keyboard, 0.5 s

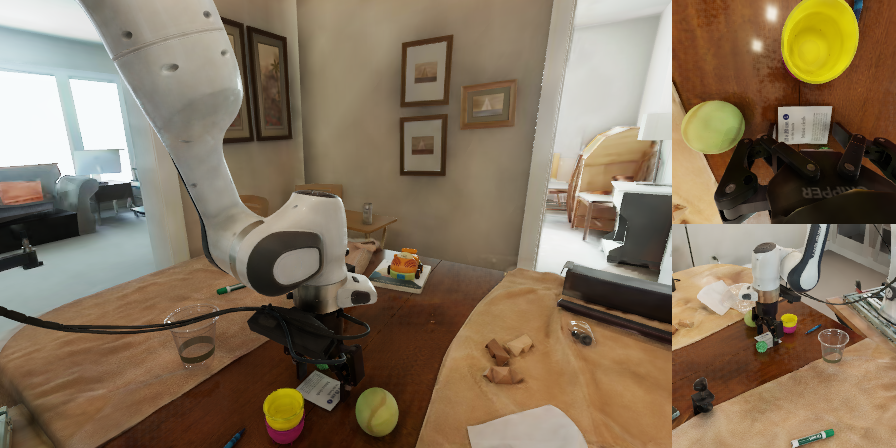R -30 429 472, 0 100 -1, -83 0 56, 89. Camera 435, 0 27 96, 100 1 0

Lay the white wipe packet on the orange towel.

> d1 x52
